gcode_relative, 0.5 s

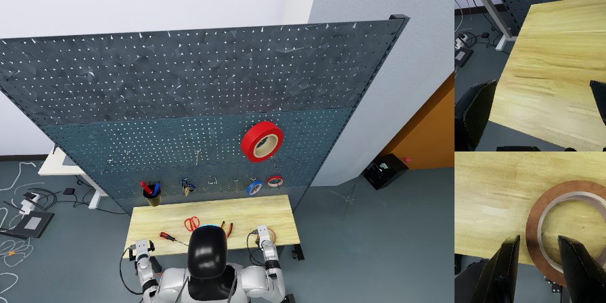R 234 -228 40, 51 10 -85, 20 -98 1, 33. L 205 405 88, 75 46 -48, 34 -89 -32, 82. Camera -91 -58 1198, 63 0 -77, -1 -100 -1

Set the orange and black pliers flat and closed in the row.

T1 G91 G1 X-0.2 Y22.4 Z19.4 A-10.0 B1.9 C13.4 S81.8
